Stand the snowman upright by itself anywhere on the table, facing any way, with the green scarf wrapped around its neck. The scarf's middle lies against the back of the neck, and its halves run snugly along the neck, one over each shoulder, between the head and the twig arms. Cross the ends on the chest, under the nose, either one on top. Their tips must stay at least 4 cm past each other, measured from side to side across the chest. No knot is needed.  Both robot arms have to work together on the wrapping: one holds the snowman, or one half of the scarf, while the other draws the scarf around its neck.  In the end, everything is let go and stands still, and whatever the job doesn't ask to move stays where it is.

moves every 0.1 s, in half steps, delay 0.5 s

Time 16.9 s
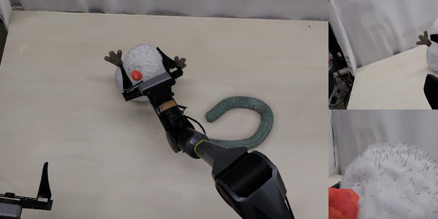C570 R482694355455496589589501545098 L425671284508506599591541490101

R509502483492498497500
R517502465486498495500
R524498450479498492500
R526490442475498490500
R531490433469498492500
R536492427463500493500
R526498448474500496500
R523502458470502504500
R523506462465502513500
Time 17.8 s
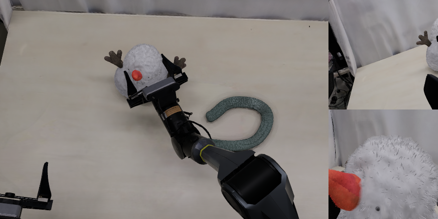C570 R486695348455506589589501545098 L425671284508506599591541490101

R525510462457504519495
R525510466456506523495
R524510468458508523494
R528510472458510525500
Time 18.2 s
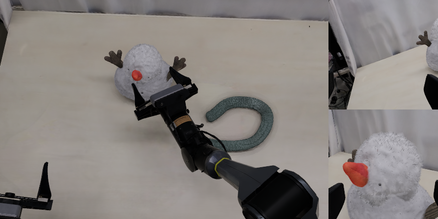C570 R491693339456521587590506544098 L425671284508506599591541490101

R528510472460512523495
R530512470460512523500
R529512466460512523495
R531512463460514523500
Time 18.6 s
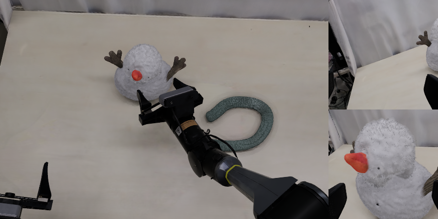C570 R495694333455535582589526537093 L425671284508506599591541490101

R531512463460516523495
R531512461460516521500
R533514465459518519500
R534518467459520517500
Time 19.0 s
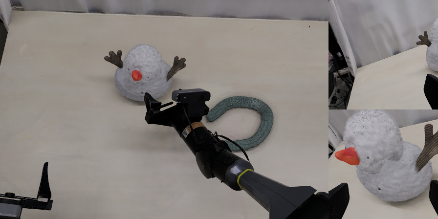C570 R499695329456546577586545522087 L425671284508506599591541490101

R536524475459522517495
R536528479459522515495
R537532485459526515500
R537532489461526513500
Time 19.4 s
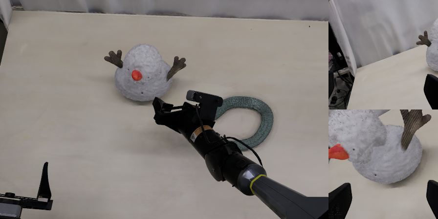C570 R503696323456556570580560502082 L425671284508506599591541490101

R535528491467532509500
R526518496478522504500
R516510499488512501500
R510504501496504498500
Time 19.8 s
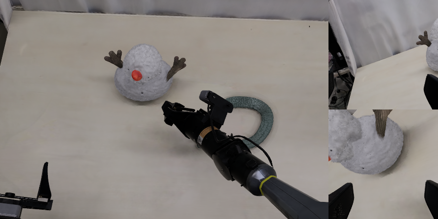C570 R509700320459567562572565477078 L425671284508506599591541490101

R508502501
R508502501
R508502503
R506502502
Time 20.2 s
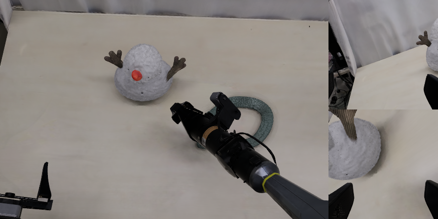C570 R512703319464573558565565459078 L425671284508506599591541490101

hold
hold
hold
hold
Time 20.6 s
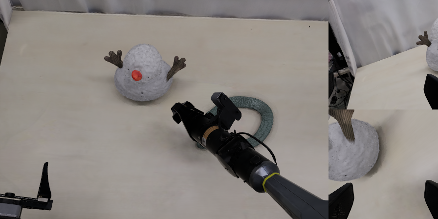C570 R513703319464573558565564458078 L425671284508506599591541490101

hold
R514508501490510501500 L525490516493510492500
R530516502482522503500 L548482530485522485500
R528518500482520503500 L546476529489520485500
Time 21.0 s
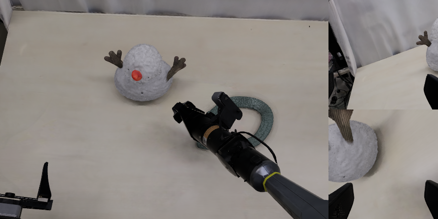C570 R513703319465574558565563458078 L425671284508506599591541490101

R528520498480522506500 L553466536490520479500
R528520496480522506500 L560468546488520477500
R526518496480522504500 L560470548488518477500
R524518494480520504494 L562476551488516479500
R523518492480522506494 L564484555486514479500
R523518490480522506500 L569490561484514479500
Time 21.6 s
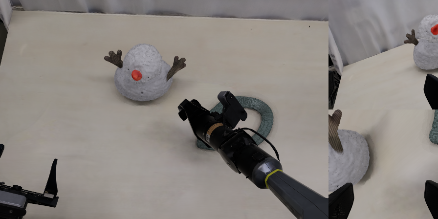C570 R518705320470578555560560447078 L431671288518515597591535478101

R515514493484516505500 L550488544491508483500
R515514491484516505500 L549496542491506485500
R515514489482518505500 L554506546489504487500
R517516487480520506500 L564512555487506487500
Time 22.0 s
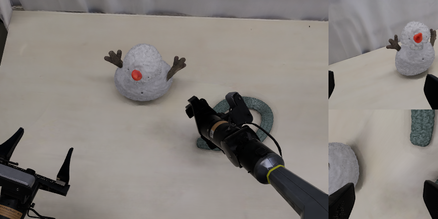C570 R522708320475583550552555434073 L441670296530523593591524465101

R513512489484516505500 L545504543493502490500
R511512489484516505500 L545510541493502490500
R513512487483518507500 L551522542491502493500
R515514485479522508500 L560528550491502491500
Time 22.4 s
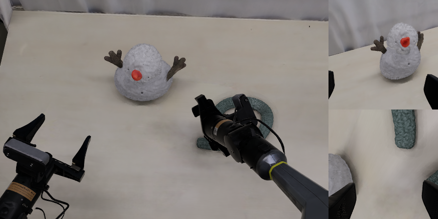C570 R525710319477586545543550425073 L450672303536530588590513459101

R511512487485516507500 L545518539495500492500
R509510485485516507494 L545522535496500494500
R507510485483516507494 L547530534494498494500
R507510483481518508500 L549536534494498496500
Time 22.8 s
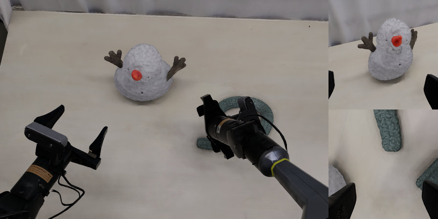C570 R528711318479590539535544418073 L458677309539535585589507456101

R507510485482516505500 L541530531496498496500
R509510481479522508500 L526512522
R510510475473526510500 L515496515
R510510471469530514495 L511490509
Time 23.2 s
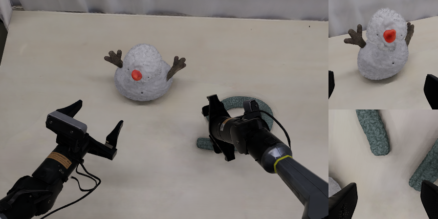C570 R530713316480592534526538411067 L465685314540540582589503455101

R506508467467532515495 L509488507
R502506476475522512500 L507490508
R498504476477520512500 L507490510
R498502476477520512500 L505492508
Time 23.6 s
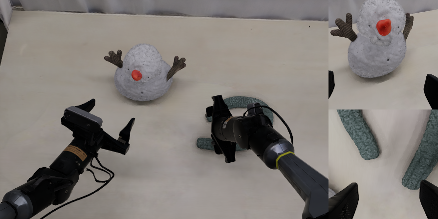C570 R532714314480594526515529406067 L469690317540543581589502455101

R498502478477520512500 L504494504
R496500476477520512495
R494498476475520512495
R492498477475520512500
